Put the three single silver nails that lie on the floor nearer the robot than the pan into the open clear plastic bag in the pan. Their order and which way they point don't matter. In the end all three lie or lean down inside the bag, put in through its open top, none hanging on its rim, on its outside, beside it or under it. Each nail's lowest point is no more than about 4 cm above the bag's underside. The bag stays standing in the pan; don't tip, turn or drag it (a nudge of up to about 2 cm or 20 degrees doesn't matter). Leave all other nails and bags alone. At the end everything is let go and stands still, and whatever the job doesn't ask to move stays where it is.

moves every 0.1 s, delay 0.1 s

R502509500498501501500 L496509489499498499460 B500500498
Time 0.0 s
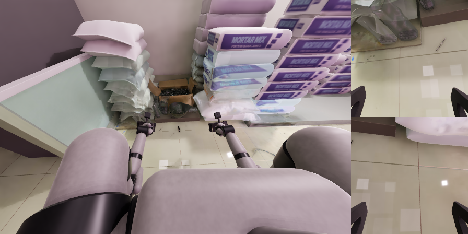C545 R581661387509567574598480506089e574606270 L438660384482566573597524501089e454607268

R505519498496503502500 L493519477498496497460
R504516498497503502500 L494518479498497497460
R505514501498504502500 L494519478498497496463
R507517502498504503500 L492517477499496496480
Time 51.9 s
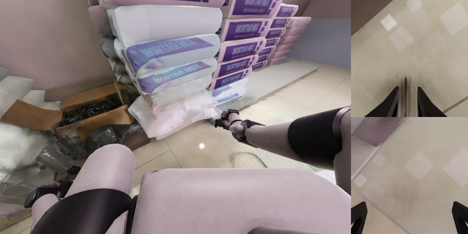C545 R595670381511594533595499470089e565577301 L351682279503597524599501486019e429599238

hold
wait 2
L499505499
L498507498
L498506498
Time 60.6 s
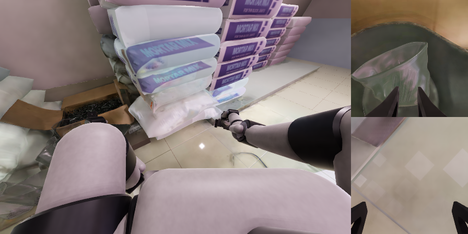C545 R595670381511594533595499470089e565577301 L376637351471579554591504542019e453603272

L506510492488516499500
L506509492488516499500
L506511491488515499500
L506512490488515499500
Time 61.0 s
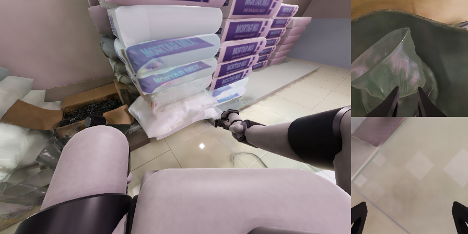C545 R595670381511594533595499470089e565577301 L379639351483586548597507522019e443602266

L506512491488515498500
L505511492488515498500
L506510493489516499500
L508509495490517499500
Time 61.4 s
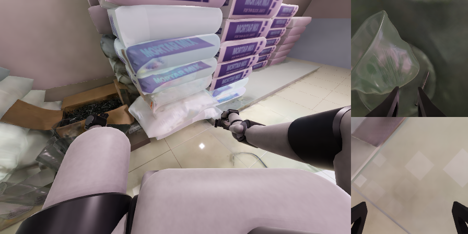C545 R595670381511594533595499470089e565577301 L382643348494593537600507500019e433598262

L508511494489516498500
L508514493489516497500
L509517496489516498500
L508518498490516498500
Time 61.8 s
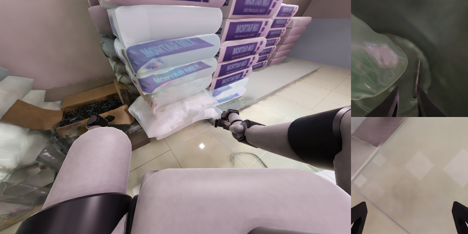C545 R594670381511594533595499470089e565577301 L386649346503598521596503474019e426593261

L506512498494510498500
L503510498496505499500
L504513499496505499500
L505515499496506499500e496494505
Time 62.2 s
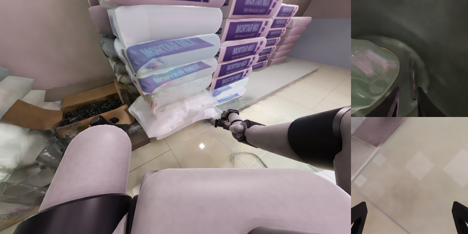C545 R595670381511594533595499470089e565577301 L388653346506599514593500464019e424590263

L503512499497504499500e496495504
L501508500498503500500
L500507500498503500500
L502508500498503500500
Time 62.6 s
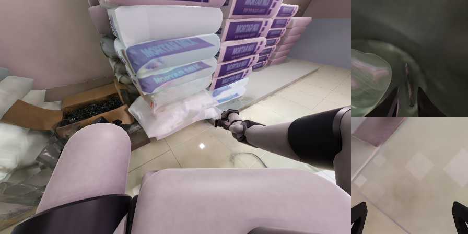C545 R595670381511594533595499470089e565577301 L389657346508599510591496459019e424589265

L502509499498503500500
L502508499498503500500
L501505499
L500503500
